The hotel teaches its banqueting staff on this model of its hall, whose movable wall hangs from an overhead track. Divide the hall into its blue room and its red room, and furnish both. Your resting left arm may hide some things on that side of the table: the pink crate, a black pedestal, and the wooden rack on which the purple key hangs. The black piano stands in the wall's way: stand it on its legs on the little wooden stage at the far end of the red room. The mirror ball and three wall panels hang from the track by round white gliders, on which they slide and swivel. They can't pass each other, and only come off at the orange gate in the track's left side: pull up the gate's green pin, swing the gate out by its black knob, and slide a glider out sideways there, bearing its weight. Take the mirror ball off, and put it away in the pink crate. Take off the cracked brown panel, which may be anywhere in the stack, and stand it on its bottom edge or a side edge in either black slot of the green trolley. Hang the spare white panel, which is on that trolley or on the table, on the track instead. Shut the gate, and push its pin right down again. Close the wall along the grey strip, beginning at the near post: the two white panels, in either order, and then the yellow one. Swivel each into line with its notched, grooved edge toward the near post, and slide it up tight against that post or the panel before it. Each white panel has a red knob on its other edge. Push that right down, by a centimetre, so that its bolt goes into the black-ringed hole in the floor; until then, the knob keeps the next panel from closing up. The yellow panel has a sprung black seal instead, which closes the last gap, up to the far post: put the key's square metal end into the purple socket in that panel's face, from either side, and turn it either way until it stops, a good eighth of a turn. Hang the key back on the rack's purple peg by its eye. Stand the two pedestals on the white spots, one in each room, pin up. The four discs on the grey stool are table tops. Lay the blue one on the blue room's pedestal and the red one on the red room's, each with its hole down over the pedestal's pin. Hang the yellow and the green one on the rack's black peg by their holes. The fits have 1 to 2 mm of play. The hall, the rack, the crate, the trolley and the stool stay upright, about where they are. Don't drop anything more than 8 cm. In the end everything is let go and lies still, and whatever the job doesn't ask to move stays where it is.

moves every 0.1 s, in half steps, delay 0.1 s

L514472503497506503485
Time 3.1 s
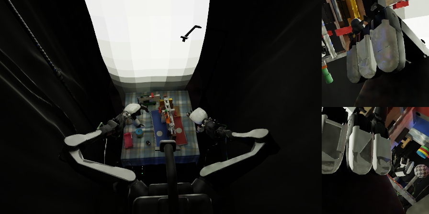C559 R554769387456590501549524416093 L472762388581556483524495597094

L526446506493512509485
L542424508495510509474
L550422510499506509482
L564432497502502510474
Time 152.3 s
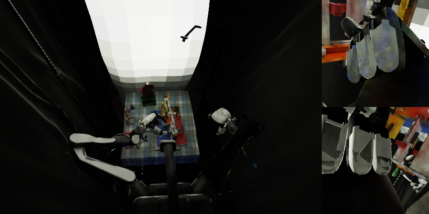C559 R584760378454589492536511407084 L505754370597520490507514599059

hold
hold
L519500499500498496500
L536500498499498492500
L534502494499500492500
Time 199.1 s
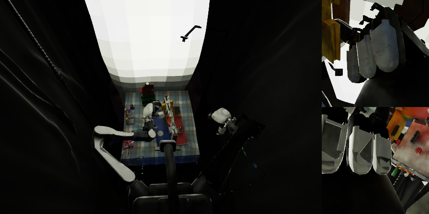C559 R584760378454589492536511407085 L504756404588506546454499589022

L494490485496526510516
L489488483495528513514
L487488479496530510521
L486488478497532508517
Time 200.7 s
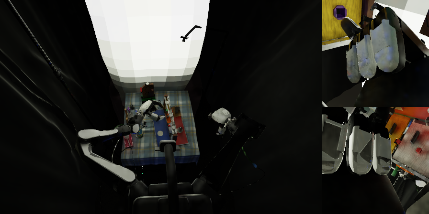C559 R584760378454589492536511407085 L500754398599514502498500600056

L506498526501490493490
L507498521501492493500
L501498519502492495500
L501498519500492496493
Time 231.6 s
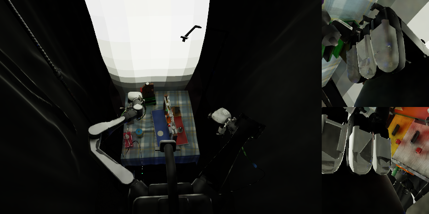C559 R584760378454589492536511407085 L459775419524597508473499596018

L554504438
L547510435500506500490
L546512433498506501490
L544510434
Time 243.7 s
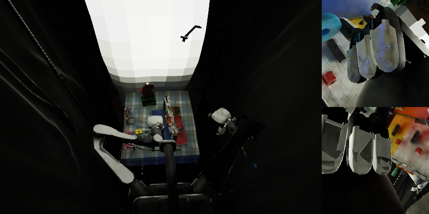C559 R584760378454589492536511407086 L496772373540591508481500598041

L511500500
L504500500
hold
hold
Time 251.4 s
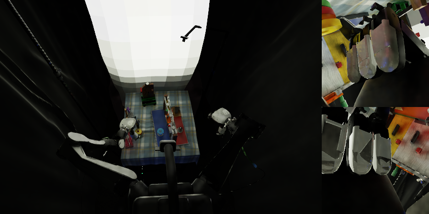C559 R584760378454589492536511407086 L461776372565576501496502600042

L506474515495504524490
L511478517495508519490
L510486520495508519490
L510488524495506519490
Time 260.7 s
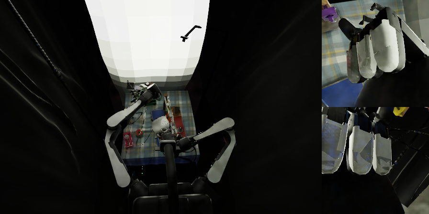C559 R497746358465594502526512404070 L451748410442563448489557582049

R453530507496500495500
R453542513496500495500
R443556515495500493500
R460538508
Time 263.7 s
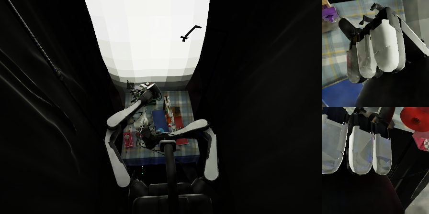C559 R470778373470595490530500405065 L451748410442563448489557582050

R472500505499500503500
R473500503498500505500
R477498503
R487504501
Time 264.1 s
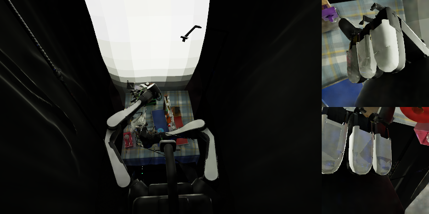C559 R466778373468594490530500404065 L451748410442563448489557582050

R492508501
R494512500
R496516500
R499512498500500500461
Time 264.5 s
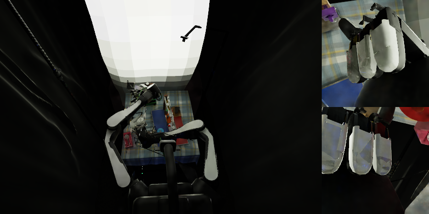C559 R464780374467594490529500404065 L451748410442563448489557582050

R499504498500500500461
R500500500500500500471
R500498500500500500486
R500498500500500500486
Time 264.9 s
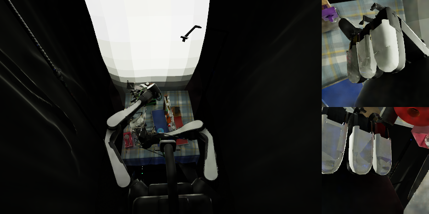C559 R464781373467594490529500404042 L451748410442563448489557582050

R500498500500500500486
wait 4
R500488500
R499476498
R498468501
R499466503
R503480501
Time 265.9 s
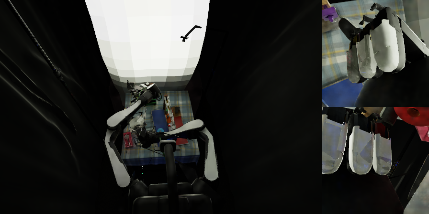C559 R464777373467594489529499404042 L451748410442563448489557582050

R503492501
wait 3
R503508501
R503516501
R501518502
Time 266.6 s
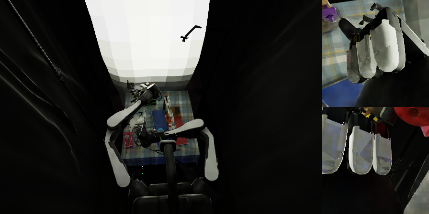C559 R464776374467594490529500404042 L451748410442563448489557582050

R502520499
R500512500
R497512499
R497514499
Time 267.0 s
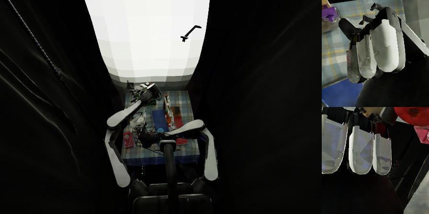C559 R465779373467594490529500404042 L451748410442563448489557582050

R497516499
R497510499500498500518
R497504499500498500518
R498500501500500500514
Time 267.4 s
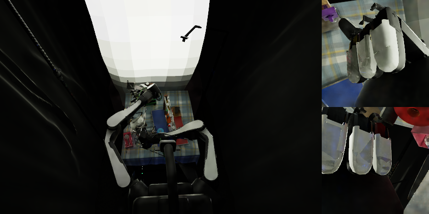C559 R465781373467594489529499404043 L451748410442563448489557582050

R498502501500500500509
R498502501500500500507
R497500499500500500506
R499500498500500500505
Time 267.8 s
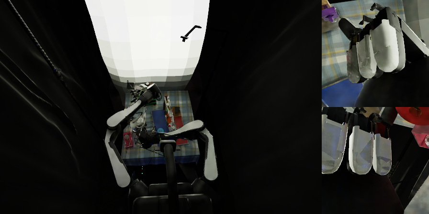C559 R464780373467594490529500404049 L451748410442563448489557582050

R499500498500500500505
hold
hold
hold
hold
R499496498
R499494498
R499494498
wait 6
R500498500500498500472
R500498500500498500472
R500500500500500500480
R500500500500500500485
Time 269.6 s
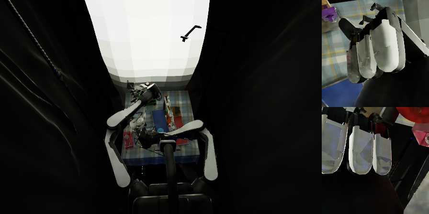C559 R464780373468594490530500404042 L451748410442563448489557582050

R500500500500500500485
R500500500500500500485
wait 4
R500490500
R500478500
R498472501
R501472502
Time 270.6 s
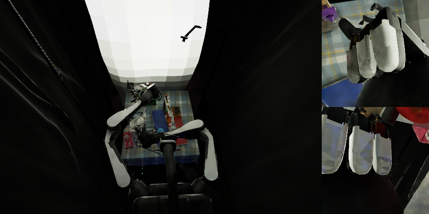C559 R464778373468594489530499405042 L451748410442563448489557582050

R503484501
R503494501
hold
hold
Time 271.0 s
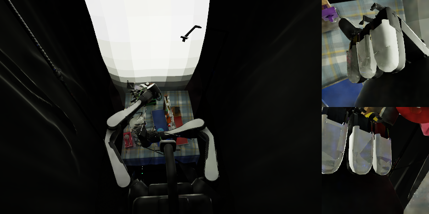C559 R464775373467594489530500405042 L451748410442563448489557582050

hold
R517478489503500503490
R530456474504498505490
R551430461507496506490
R564414456510496509490
R575408458512498508490
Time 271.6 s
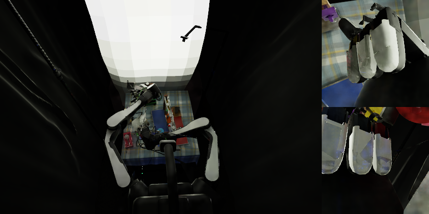C559 R472764367464593492532504405042 L451748410442563448489557582050

R579408461512500508490
R582406479513498510490
R585406490512496512490
R591414520513496516490
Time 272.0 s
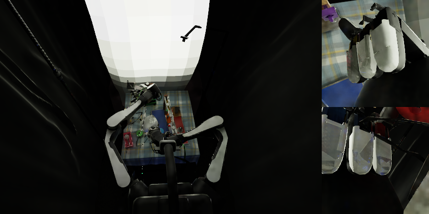C559 R484748362459591498533513406042 L451748410442563448489557582050

R595422540515498520490
R592446544511502517490
R590464538509506511490
R583474532508506510490
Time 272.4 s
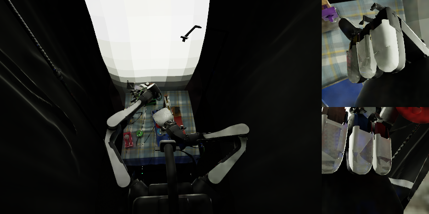C559 R500735367450586505533524409042 L451748410442563448489557582050

R555482523505504507490
R560494520503504503490
R566502518
R580506521501504502490
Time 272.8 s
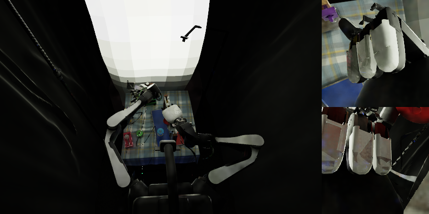C559 R510732371447584508532528410042 L451748410442563448489557582050

R563506517501506502490
R559520517499504498490
R557532517498500494490
R568542522494500492490
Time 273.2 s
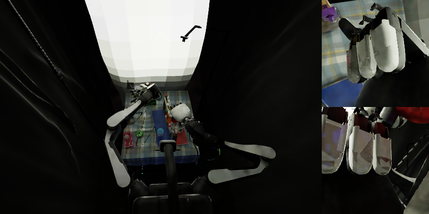C559 R521734374447584508532529410042 L451748410442563448489557582050

R559532521497502493490
R553538519494502492490
R550550516493498488490
R554560514490496487490
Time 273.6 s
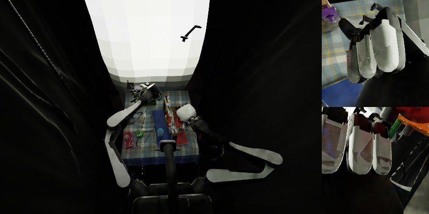C559 R530742376451587505533524409042 L451748410442563448489557582050

R542544513494500490490
R539546510493500488490
R536556509490496487490
R542570506487494484490
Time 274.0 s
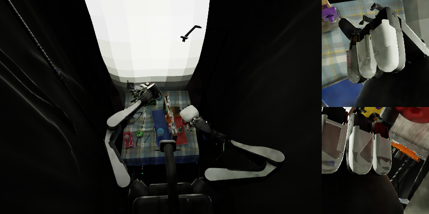C559 R538751378457590500536517408042 L451748410442563448489557582050

R531550507491496489490
R525548503492496490490
R522550500492496490490
R523554499491496489490
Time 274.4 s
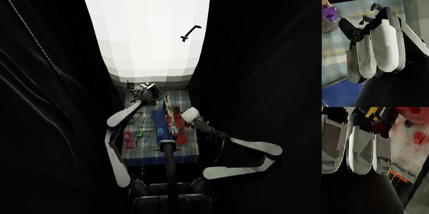C559 R543761379463593493539508408042 L451748410442563448489557582050

R518544501492496492490
R513536501495496493490
R509524501496498495490
R507520497
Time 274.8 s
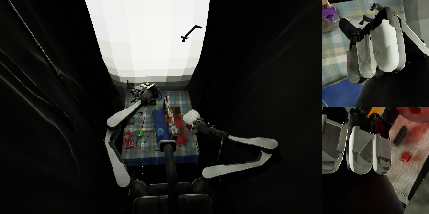C559 R546768379468594488541503409042 L451748410442563448489557582050

R506518498497498497490
R510520498496498495490
R506518500
R507518497497498497490
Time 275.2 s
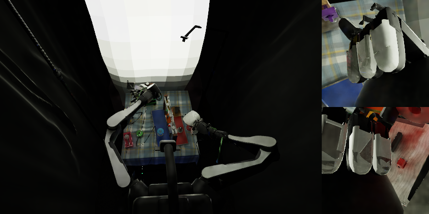C559 R547771378469594486542500409042 L451748410442563448489557582050

R506518498
R506514500
R504510498
R503504501
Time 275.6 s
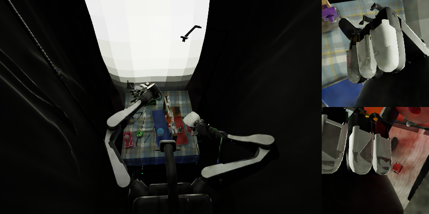C559 R548774377470594484543499410042 L451748410442563448489557582050

hold
hold
R476500504
R455496506499500503490
R451494501499498507490
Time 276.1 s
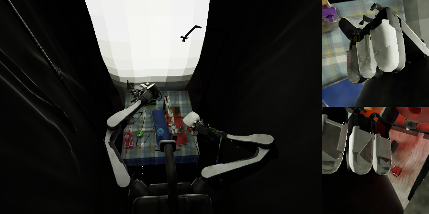C559 R548774378472595485542498409042 L451748410442563448489557582050

R458498503
R464500507
R463498509499502503490
R469500504
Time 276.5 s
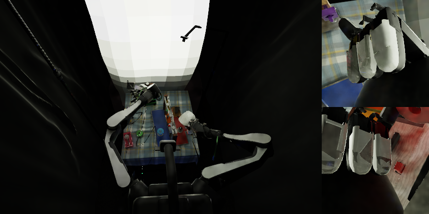C559 R540774379471594484543498410042 L451748410442563448489557582050

R478500505
R483500505
R481500506
R480502504
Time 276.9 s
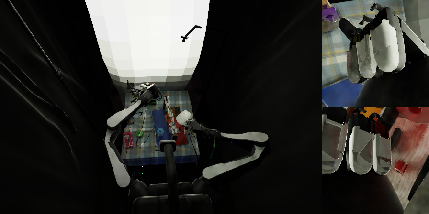C559 R537774380470594484542498409042 L451748410442563448489557582050

R482502503
R482502503
R486500504
R492498501
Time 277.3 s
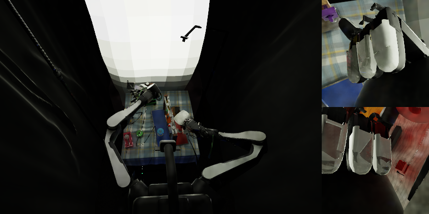C559 R534774380470594484543498410042 L451748410442563448489557582050

hold
hold
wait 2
R500506500
R500512500503500501490
